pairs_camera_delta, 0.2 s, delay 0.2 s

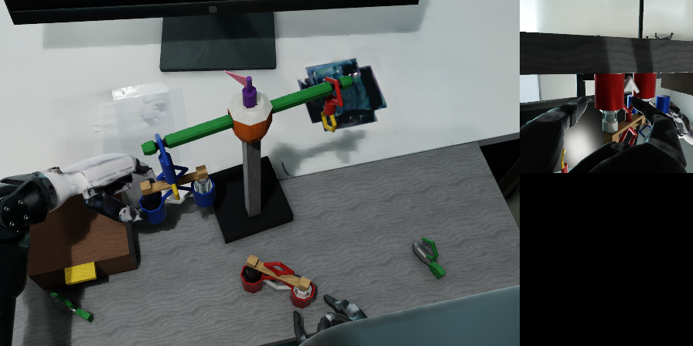R 82 203 843, -44 -63 64, -89 40 -22, 44, tips 3 83 174, 4 149 186, -7 91 119, -27 92 121, -46 95 119. L -165 47 840, 64 60 48, 41 -79 45, 33, tips 14 100 164, 16 158 170, 22 103 108, 41 105 108, 58 110 104. Camera 868, 0 -48 -88

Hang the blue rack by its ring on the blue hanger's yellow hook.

R: position x=-2 y=-1 z=-1 rotation rx=-0.1 ry=-0.4 rz=-0.5 grip=+6 thumb thumb_x=+0 thumb_y=+0 thumb_z=+0 index index_x=+0 index_y=+0 index_z=+0 | L: position x=-2 y=+0 z=-2 rotation rx=-0.1 ry=+0.2 rz=-0.8 grip=-11
